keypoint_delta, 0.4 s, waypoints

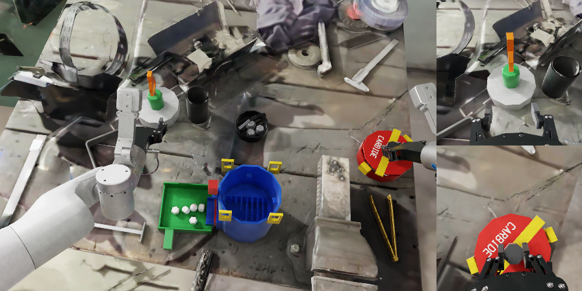R 404 805 415, -15 82 55, 96 0 27, 26. L -165 776 464, 5 50 86, 100 0 -6, 58. Camera 879, 0 89 46, 100 0 0

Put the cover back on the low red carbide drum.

R500504501525499507475499493 L500500500495500500504500500
